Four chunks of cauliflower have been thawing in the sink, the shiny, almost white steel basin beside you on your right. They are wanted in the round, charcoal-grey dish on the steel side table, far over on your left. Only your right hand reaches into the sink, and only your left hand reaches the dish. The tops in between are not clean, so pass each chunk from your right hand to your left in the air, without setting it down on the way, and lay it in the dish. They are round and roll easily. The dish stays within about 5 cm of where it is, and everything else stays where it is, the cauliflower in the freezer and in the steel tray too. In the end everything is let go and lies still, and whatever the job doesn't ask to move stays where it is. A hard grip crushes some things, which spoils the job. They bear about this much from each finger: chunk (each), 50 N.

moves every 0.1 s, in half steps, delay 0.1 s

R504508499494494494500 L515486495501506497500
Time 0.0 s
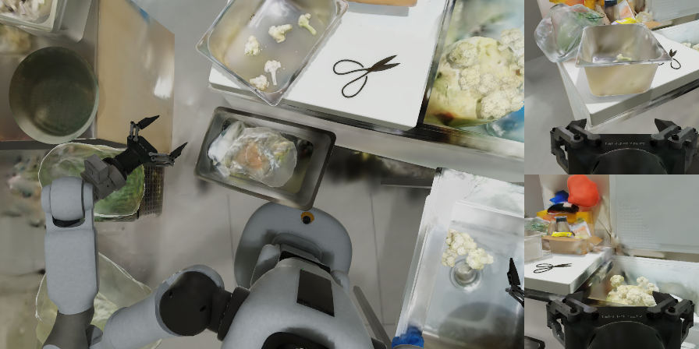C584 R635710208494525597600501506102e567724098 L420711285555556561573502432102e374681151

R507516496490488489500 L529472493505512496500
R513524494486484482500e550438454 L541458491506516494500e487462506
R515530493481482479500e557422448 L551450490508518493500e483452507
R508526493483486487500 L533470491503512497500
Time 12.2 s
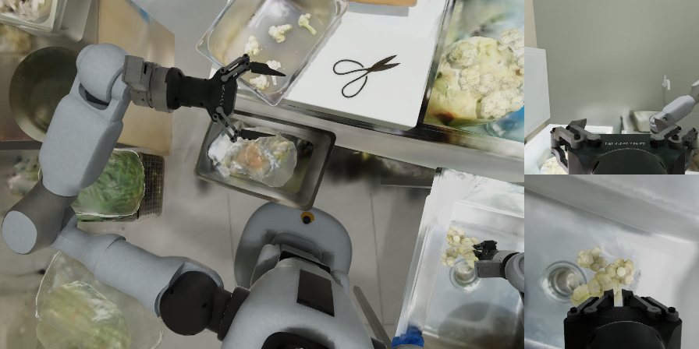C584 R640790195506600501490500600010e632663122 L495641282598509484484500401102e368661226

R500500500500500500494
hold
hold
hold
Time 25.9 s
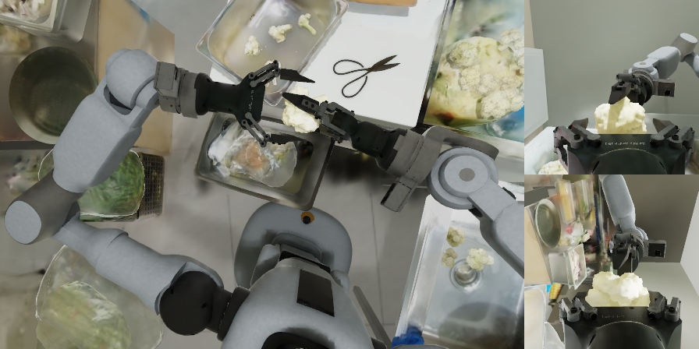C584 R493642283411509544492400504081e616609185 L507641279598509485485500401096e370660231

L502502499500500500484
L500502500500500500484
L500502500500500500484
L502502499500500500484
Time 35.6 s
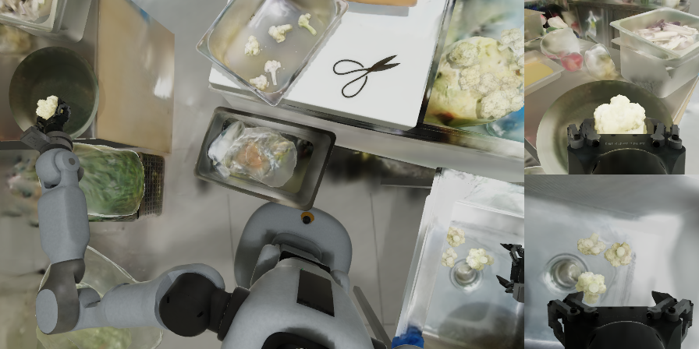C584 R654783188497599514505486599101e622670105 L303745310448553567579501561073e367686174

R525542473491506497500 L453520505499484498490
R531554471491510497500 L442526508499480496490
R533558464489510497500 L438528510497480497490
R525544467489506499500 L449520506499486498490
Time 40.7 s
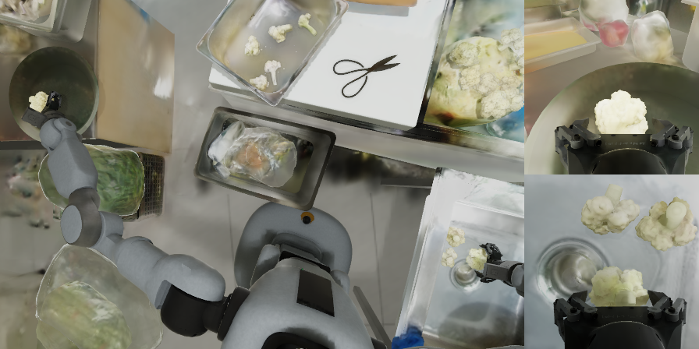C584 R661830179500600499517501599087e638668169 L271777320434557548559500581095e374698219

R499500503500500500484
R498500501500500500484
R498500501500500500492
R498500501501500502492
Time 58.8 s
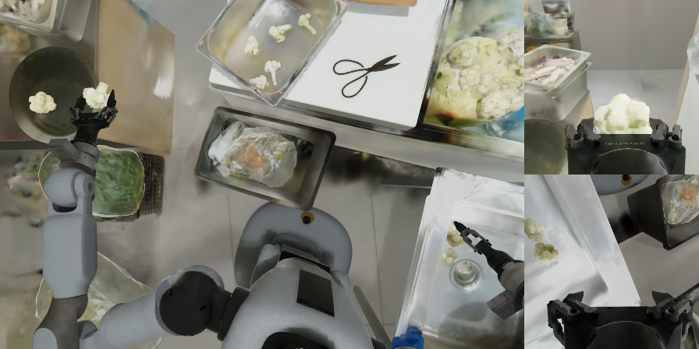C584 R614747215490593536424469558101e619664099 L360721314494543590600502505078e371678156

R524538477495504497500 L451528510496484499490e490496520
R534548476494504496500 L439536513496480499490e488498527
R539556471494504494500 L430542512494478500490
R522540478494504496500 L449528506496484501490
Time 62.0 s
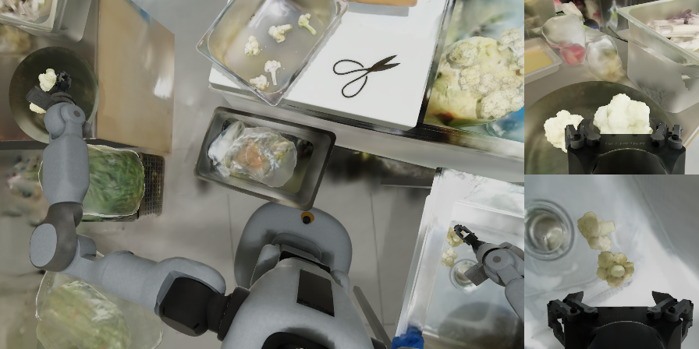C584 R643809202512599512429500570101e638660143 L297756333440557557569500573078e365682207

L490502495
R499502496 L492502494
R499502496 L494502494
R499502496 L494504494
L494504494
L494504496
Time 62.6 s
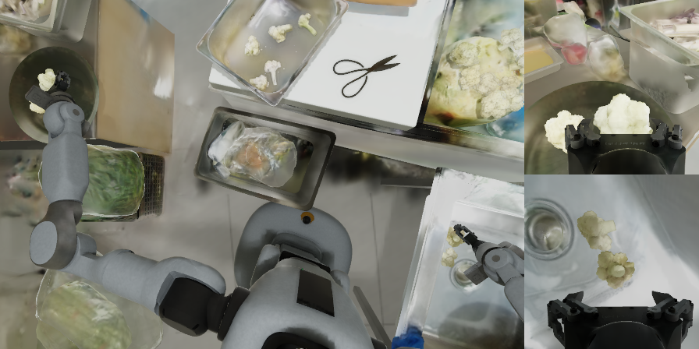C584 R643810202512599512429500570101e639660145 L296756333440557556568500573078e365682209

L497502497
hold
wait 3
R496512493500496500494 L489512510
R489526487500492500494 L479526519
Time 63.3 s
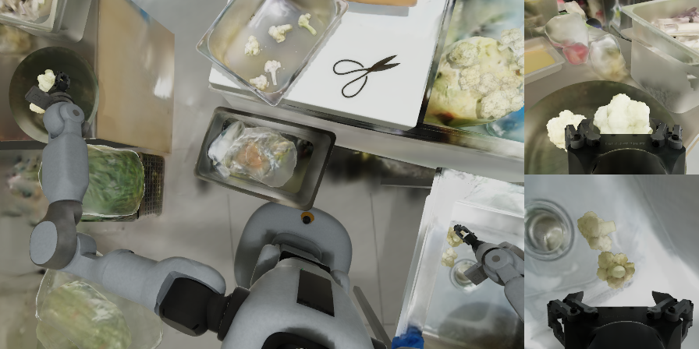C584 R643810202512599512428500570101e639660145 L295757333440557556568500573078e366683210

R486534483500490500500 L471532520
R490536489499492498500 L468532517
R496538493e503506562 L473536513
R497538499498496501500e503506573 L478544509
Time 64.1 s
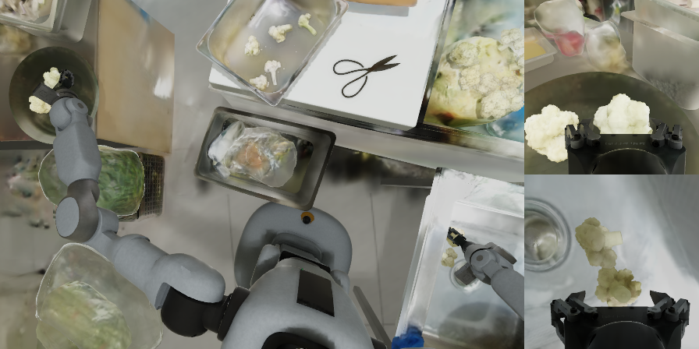C584 R641824199511599513424500565096e639664161 L289771339440557556568500573078e373694222

R502518508e494504554 L497518499
R504514505 L499516498
R503508503 L500510500
R501508502 L498508501
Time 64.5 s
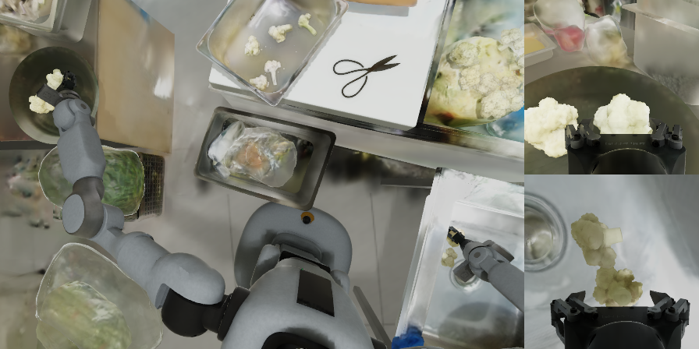C584 R642827200511598513424500565096e638666169 L288775339439557556568500574078e375696224

R499508504e495502535 L500510500
R500510506e493500542 L500512500
R503506503 L500510500
R503506503 L500508500
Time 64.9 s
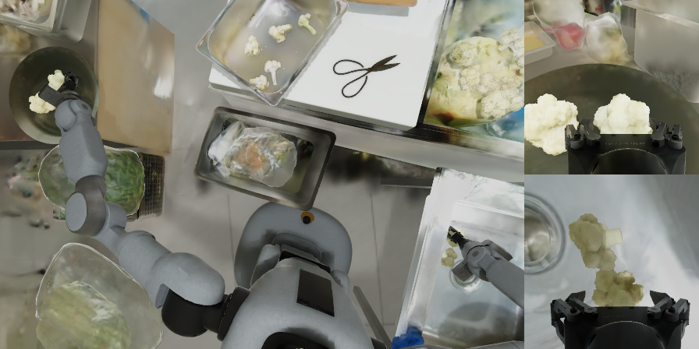C584 R642829200511598513424500565096e637666174 L288776339439557556568500574078e376697225

R501508502 L500508500
R499504504500500500492e495502523 L503506501500500500524
R498500507502500499492e496498520 L501502502500500500524
R499500504500498500484 L500500500500500500518
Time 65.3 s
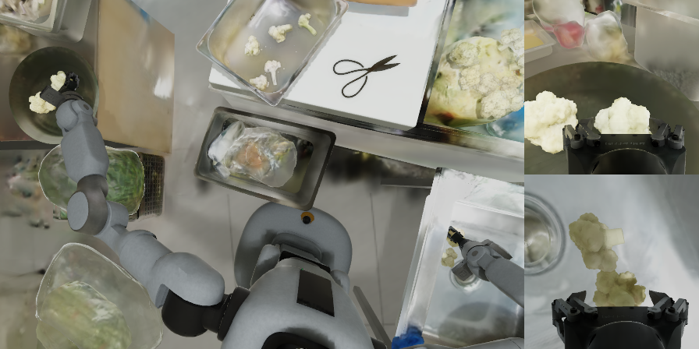C584 R642830200512598513425500566092e637667176 L288777339439557556568500574089e377698226

R498500501500500500484 L502502499499500498505
R499498503500500500484 L502504499
R499500503500500500484
R499500503500500500484
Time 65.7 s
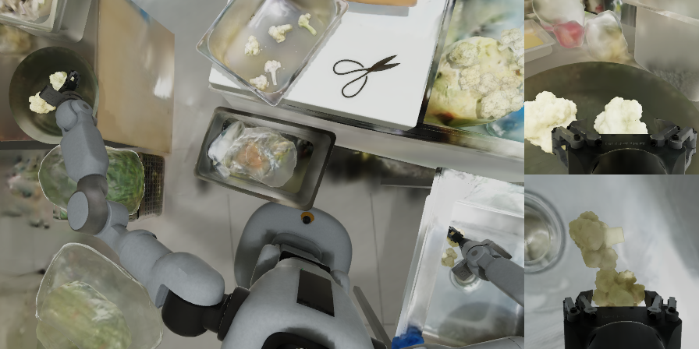C584 R642830200512598513424500565073e637667177 L288777339439557556568500574100e377698226

R498500501500500500484
R498500501500500500492
R498500501500500500492
R498500501500500500492
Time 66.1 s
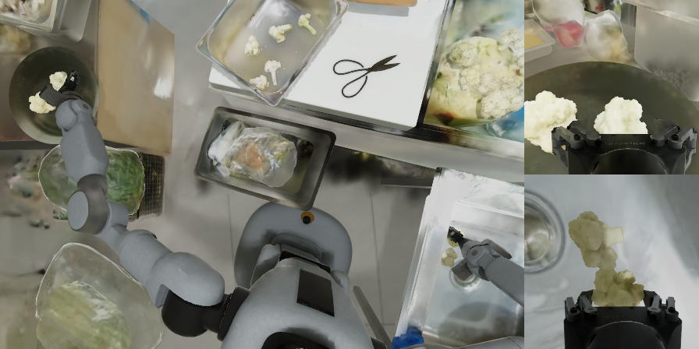C584 R642830200512598513424500565071e637667177 L288778339440557555568500574100e377698226

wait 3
R500492500 L502500499
R500484500 L501498497
R502466499 L508488491
R501454497 L513476487
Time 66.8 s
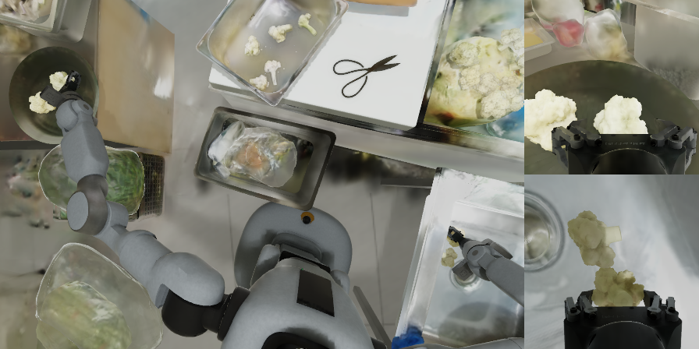C584 R642827201512598513424500565071e637664176 L288778338440558555567500574100e376697224

R500426500e506434467 L526458483
R500404500e504416448 L538448479
R500404500 L543448482
R498414501 L546454485
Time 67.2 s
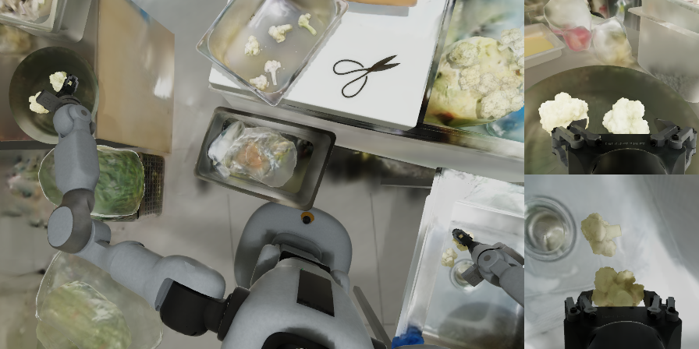C584 R642812200512598513424501565071e638652169 L292769333439557554566500575100e369689215

R498450501 L529476493
R499484503 L516490503
L503498503
hold
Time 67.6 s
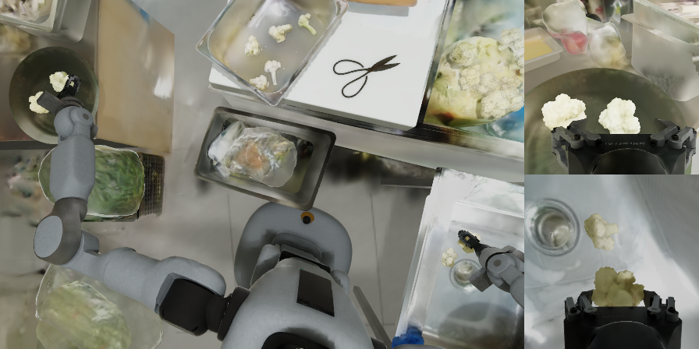C584 R642803200512598513424500565071e638644162 L297765331440557555568500574100e366684210

hold
R498468492504498501490 L527480491501512504500
R493434490508496499490 L554462485504522505500
R477408501511498503490 L586452479503532503500
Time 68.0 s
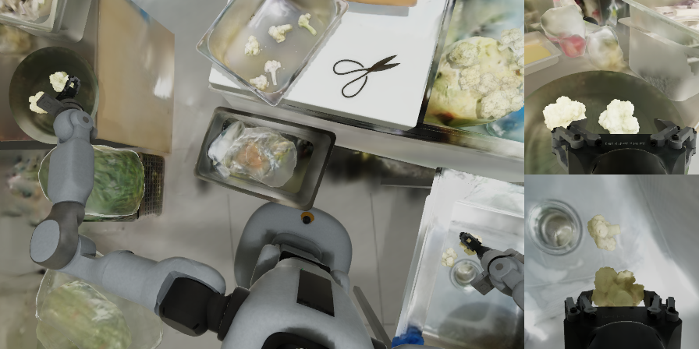C584 R642799199512598515423499564071e637640159 L299762330441556559571501570100e365682206

R464392514513496506490 L600444476505536503500
R457390524513496508490 L603438475507536502500
R454394527513496508490e452404482 L606438476507538502500
R445400532512494511490 L604436477507538502500
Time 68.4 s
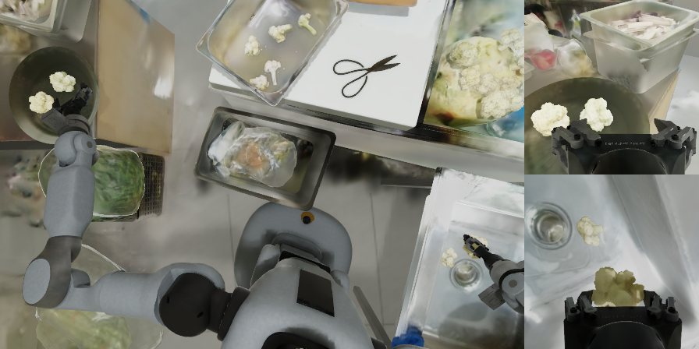C584 R634779202506597524422490562071e630621154 L317751324457552573586501550100e363679186

R443402537512494511490 L603438475507536502500
R440406542512496511490 L601438474509536501500
R436410544511496513490 L601440474509536501500
R435412546511494513490 L596438473507536502500
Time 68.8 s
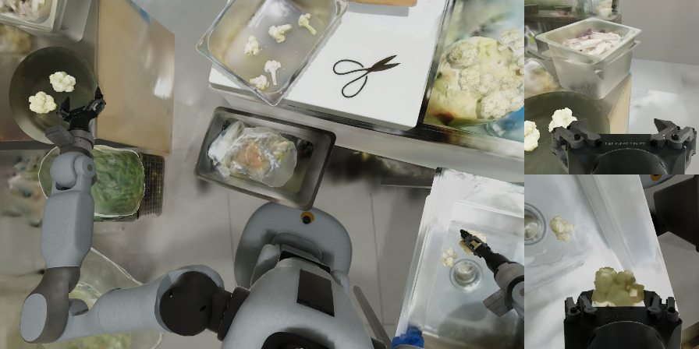C584 R622760209496595532422478558071e619606150 L338739319477547585597500525100e365675169

R436414548513494513490 L599436474507536502500
R432416551513492515490 L596438473509534501500
R431416552511492515490 L596440473508536499500
R431418554511494513490 L597440475506536500500
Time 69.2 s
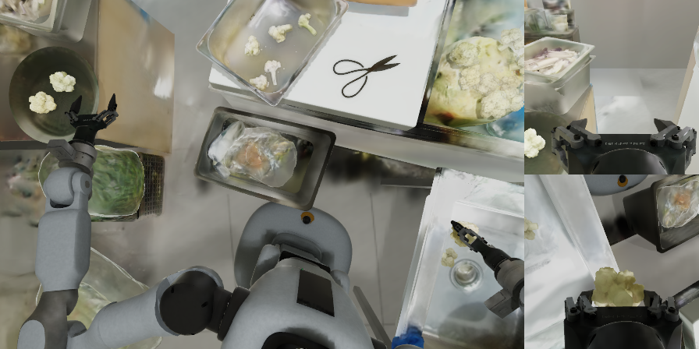C584 R608743218484591538423465553071e610597145 L358727314501543590600500499100e368671159

R429418554511494515490e473484462 L593438474506534500500e515498468
R425420554511492515490e480492464 L594438474508536499500e514506472
R426420558514492517490 L593436476510534499500
R423424554512492517490 L594438478508534498500
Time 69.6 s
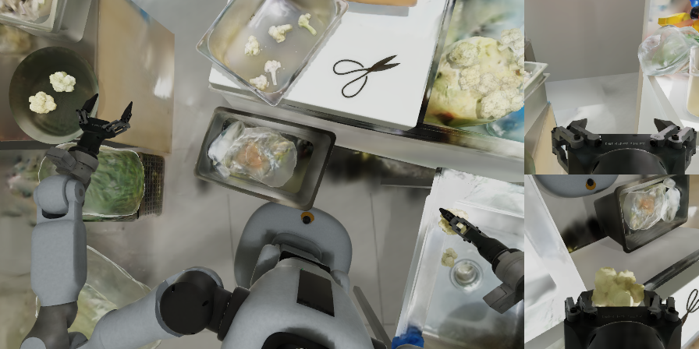C584 R592727229472586544425452546071e605593139 L378714308525538589596500473100e371669153

R425424554509492516490 L595440476506536498500
R422424552510492518490 L593438476508536498500e501512502
R425426554512492517490 L596440477508536498500e498520507
R427426555512492517490 L594438480507534496500
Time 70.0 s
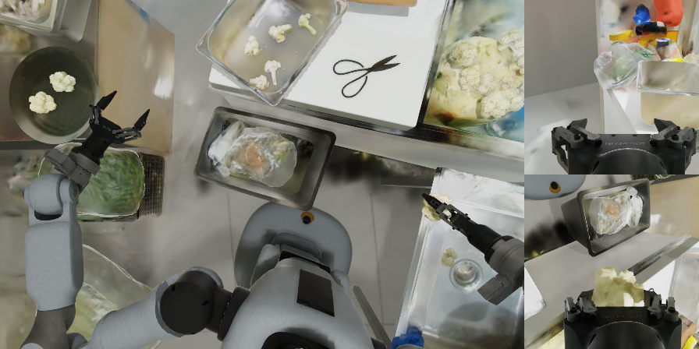C584 R576711239459578547431439539071e602592138 L398702303549533581586500449100e371669153

R425426554510492518490 L594438478507534496500
R423428554510492518490 L596438477507536496500
R420430553511492520490e518508517 L596440477507536496500
R420432551509492520490e523514520 L596440479505536496500
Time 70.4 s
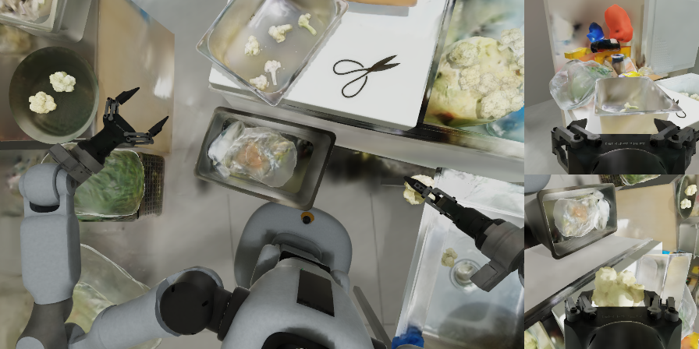C584 R560697250446568550439428531071e602591141 L418690298569528567570500428100e368670158

R420430551509492522490 L596440479504536494500e481510552
R418430552511492522490 L594438480504534494500e482512561
R417430550511492522490 L593438481504534494500
R417432550509492520490e521512546 L596436479506536492500
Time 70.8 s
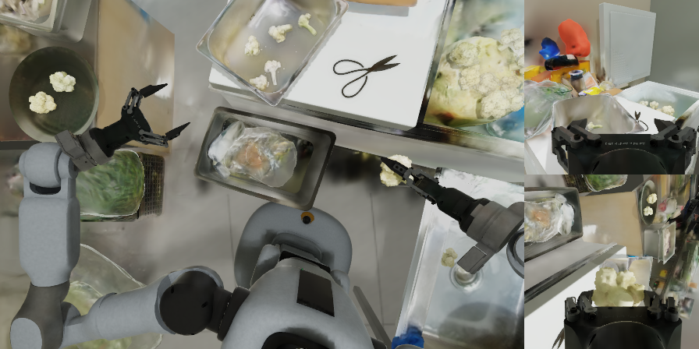C584 R543683260433554551450417523071e606593147 L438678294585523547549500413100e365670170

R417432550509492522490e527518550 L594438480504536492500
R415430549510492524490 L591440481503534495500
R414432547508492525490 L591440481504534492500
R414434547508490525490e514518569 L593440481504536492500
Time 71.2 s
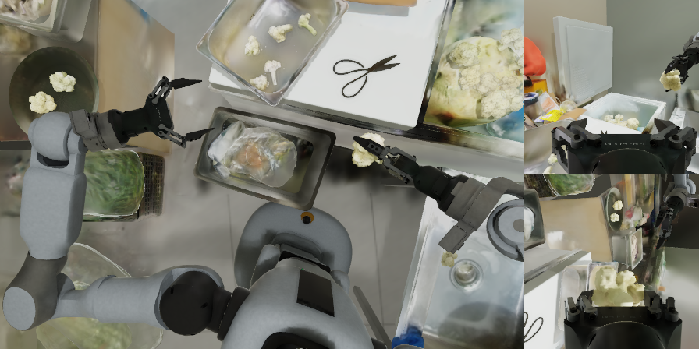C584 R526669270423539550464408516071e609594158 L458665289596517523524500403100e362669188

R414434547509490527490e519526572 L593440483502536493500
R414430545509492529490 L592438485500534494500
R410432542509492529490 L590440486500534494500
R423446533507492523490 L576450488500528494500
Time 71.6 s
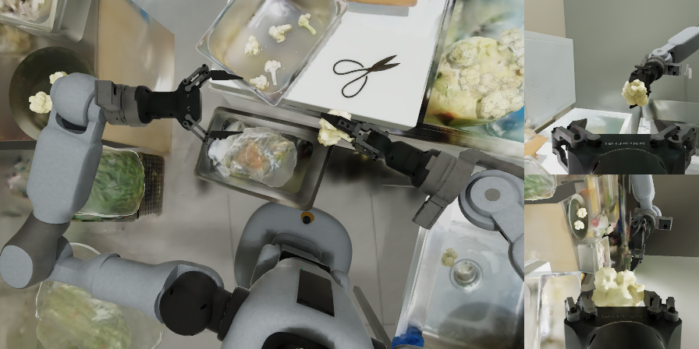C584 R508655279414520547482402508071e610597172 L479653285599512497497500400100e363665209

R439456526506492519490e503524560 L558460492500522494500
R467474515504496511490e510522532 L528476497501512497500
R492488507 L507492502
R501492504 L497496505
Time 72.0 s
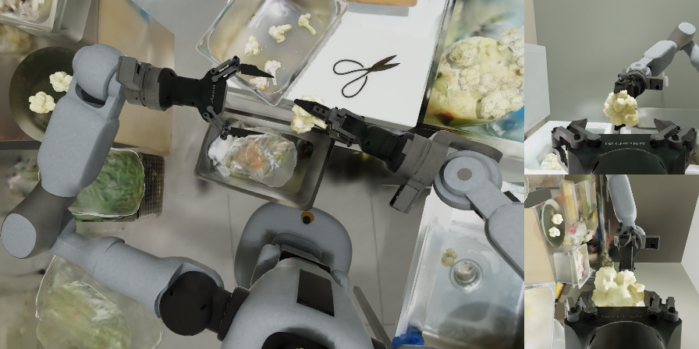C584 R498649282410509544492400504071e609600183 L489646284598509484484500401100e367662223

R501494504 L498498501
R501494502
R501494502
R501496502
hold
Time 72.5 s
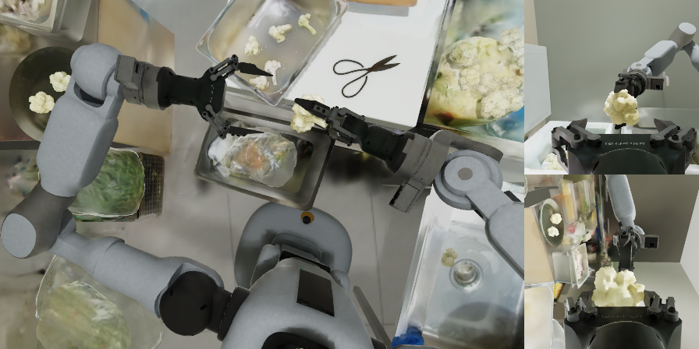C584 R498648283410509544492400504071e609600183 L489646284598509484484500401100e367662224

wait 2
R488498502 L511500496486498502500
R477498505 L524500490474498504500
R465498503 L537502486482500502500
R461498504 L544504486492500501500
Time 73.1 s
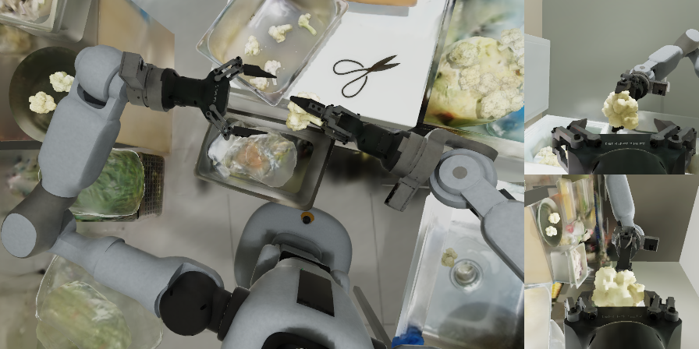C584 R495647284411508544493400504071e608600184 L491646283598509485486489402100e367662224

R463498503 L538508488
R468500504 L534510489
R475500502 L527508493
R479502500e497504511 L522506495
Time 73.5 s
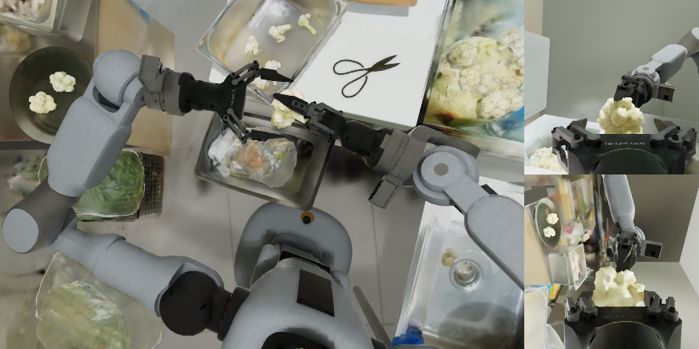C584 R489647285411508544493400504071e604598188 L499646281598509485486487402100e368661226

R490502501e502506508 L512504498498500501492
R496502499 L506504498498500501492
L502504499498500501484
L500504500498502501484
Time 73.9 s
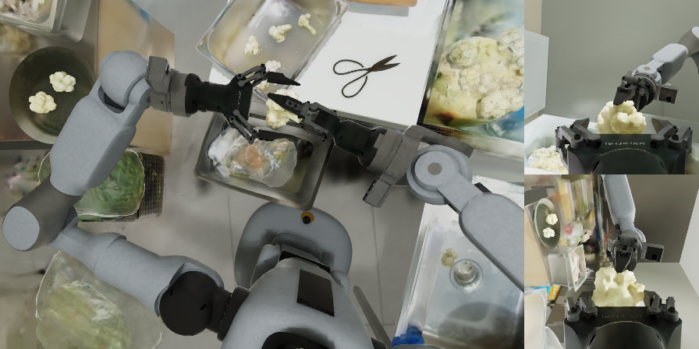C584 R487647285411508544493400504071e604599189 L500647281598509485486487402092e368661227

L500502500498502501484
L501504502500500500484
L500502500500500500484
L500502500500500500484
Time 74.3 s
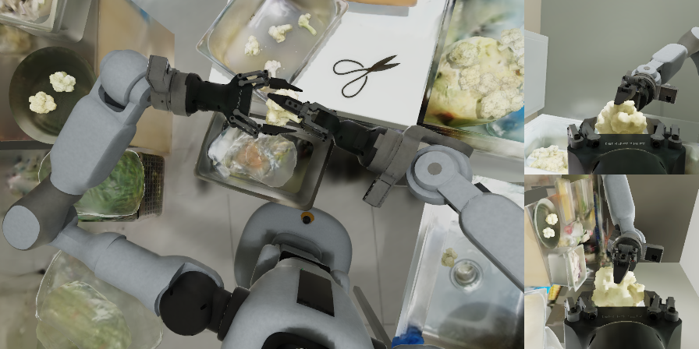C584 R487647285411508544493400504071e604599189 L501647281598509484486487402070e368661228

L501500497500500500484
L501500496500500500484
L501500497500500500492
L501500497500502500492
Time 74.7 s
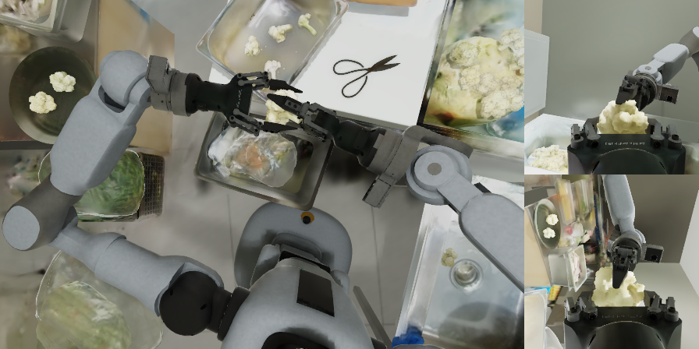C584 R486647285410509544493400504071e604599189 L500647281598509485486486402066e368661227

R503500501500500500532 L501500497500502500492
R504500501500500500532
R513500494497502497524 L490500503500496500490
R520500489496502495508 L482498508500492500490
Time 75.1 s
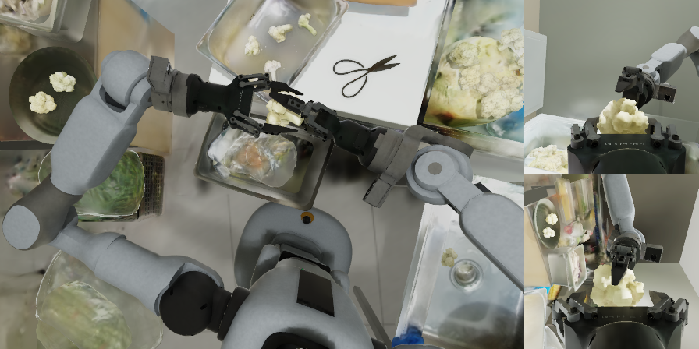C584 R487647285411509544492400505097e604598188 L500647281598509484485486402066e368661227

R539506477493504492500 L457502510501486504490
R555520470487506487500 L440506509504482505490
R562520465485508486500 L432504509504478505490
R539512477491504492500e525508454 L459502505501486504490
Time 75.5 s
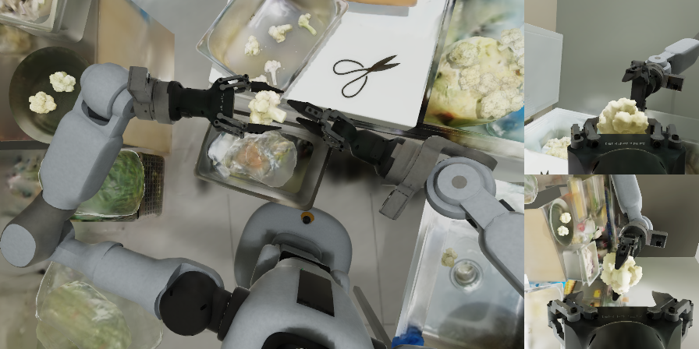C584 R496649281414519547485402512101e607597179 L491649282599512495496486401066e365663217

R533524479494504494500e528516470 L465512501503488501490
R540546474489504491500 L454532500503484503490
R545554469486506490500 L442540502502480506490
R529534480492504494500 L466526498501488504490
